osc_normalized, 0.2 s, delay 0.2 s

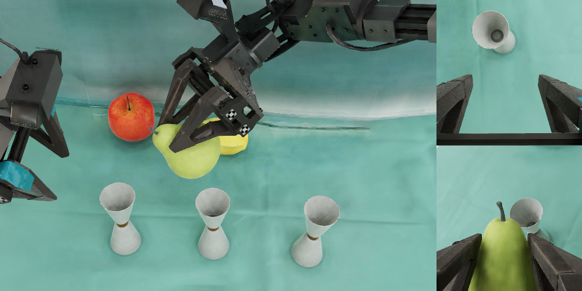R 134 57 206, -55 71 -45, 84 47 -27, 37. L 74 185 204, 7 -49 -87, -99 5 -10, 55. Camera -295 -19 715, 63 2 -78, 4 -100 0

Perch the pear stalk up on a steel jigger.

[-0.072, 0.106, -0.004, 0.266, 0.093, 0.168, 1.00, 0.084, 0.054, 0.001, -0.188, 0.093, -0.173, -1.00]
